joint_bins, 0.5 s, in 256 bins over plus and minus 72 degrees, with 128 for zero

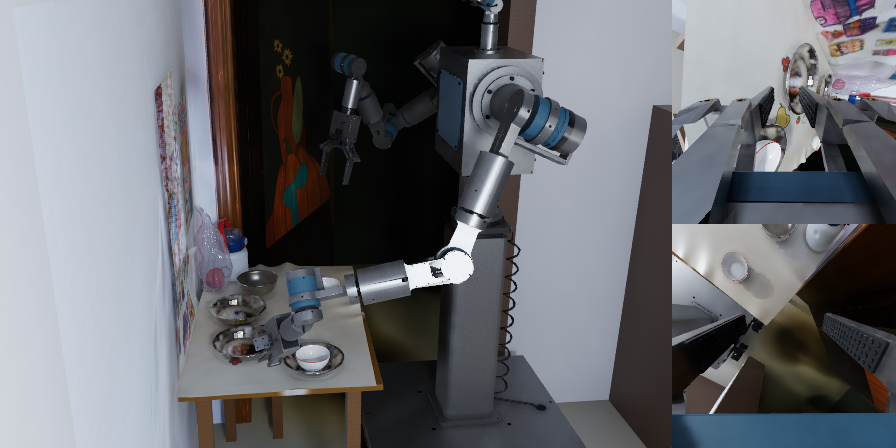R joints 135 -50 -94 -117 61 137 -6, 343 -398 289, 21 4 -98, 61 -79 10, 93. L joints -114 -77 105 -55 -71 63 -5, 583 239 61, 27 -74 -62, 21 -58 79, 34. Camera 569 1776 941, -10 -93 -34, -99 11 0

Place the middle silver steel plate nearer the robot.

128 128 128 128 128 128 128 255 118 116 130 155 128 118 140 50
